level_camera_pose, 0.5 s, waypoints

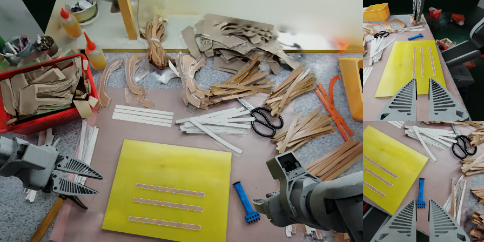R 173 707 134, -15 97 20, 93 6 37, 30. L -251 697 176, 70 71 -13, -17 0 -98, 31. Camera 834, -4 89 45, 100 4 0
R543677283485597520593506537030 L437674294570571487483500402031

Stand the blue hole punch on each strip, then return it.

done
